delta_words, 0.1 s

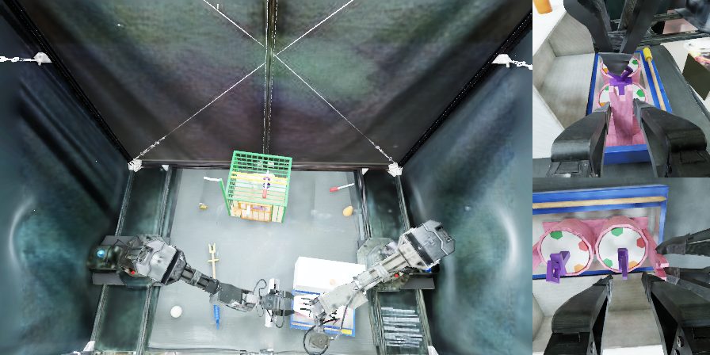R 179 1098 53, -2 100 0, -99 -2 14, 27. L 133 1132 56, 97 23 -11, -12 1 -99, 22. Camera 1234, 2 90 44, 100 -2 0

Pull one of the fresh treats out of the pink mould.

R right 1 down 13 away 1 tipaway 1 tipright 1 close 1 L right 0 close 22
